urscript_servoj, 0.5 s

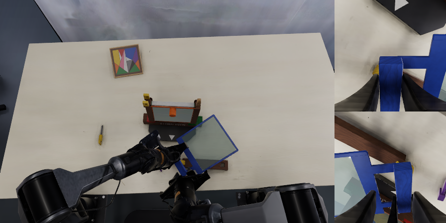R joints 97 94 -49 -40 62 -88, 99 -46 107, 59 -7 -81, -34 88 -32, 37. L joints -56 94 -43 -14 19 -75, 164 -12 73, 19 -36 -91, 42 -81 41, 22. Camera 7 6 907, 37 0 -93, -3 -100 -1
servoj([1.6857, 1.6358, -0.8524, -0.6902, 1.0782, -1.5435]) # right
rq_move(160) # right
servoj([-0.9711, 1.6331, -0.7558, -0.2401, 0.3310, -1.3080]) # left
rq_move(199) # left

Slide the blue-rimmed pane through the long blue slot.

servoj([1.7278, 1.6983, -0.8740, -0.7335, 1.0910, -1.5952]) # right
rq_move(157) # right
servoj([-0.9711, 1.6291, -0.7562, -0.2401, 0.3310, -1.3149]) # left
rq_move(255) # left
